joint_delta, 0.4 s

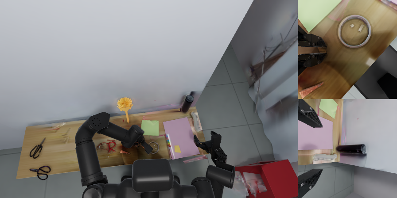R joints 25 -11 -32 -156 -3 72 42, 373 -332 218, 79 22 -57, 26 -97 -1, 108. L joints 81 159 44 -118 26 42 -31, 322 94 13, 0 0 -100, -75 67 0, 17. Camera 52 -4 1353, 44 3 -90, 4 -100 -1

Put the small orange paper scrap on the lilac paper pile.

L483495504484507504494496
